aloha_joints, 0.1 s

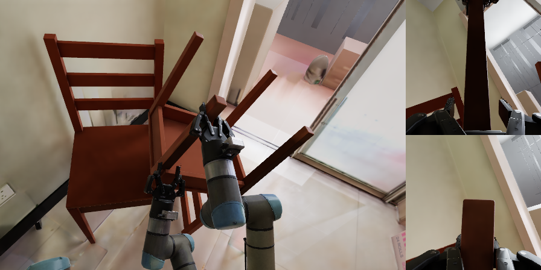R joints 97 -94 56 -153 -89 -159, 507 -110 979, 97 12 19, 18 -92 -34, 36. L joints 20 -83 91 118 -40 -107, 470 -14 735, 84 -11 53, 11 -92 -37, 64. Camera -10 8 1447, 66 -15 -74, -5 -99 16
[0.341, -1.455, 1.581, 2.062, -0.700, -1.869, 0.73, 1.690, -1.636, 0.969, -2.677, -1.558, -2.773, 0.41]

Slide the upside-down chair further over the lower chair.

[0.369, -1.440, 1.550, 2.104, -0.717, -1.903, 0.54, 1.691, -1.633, 0.972, -2.676, -1.556, -2.773, 0.00]
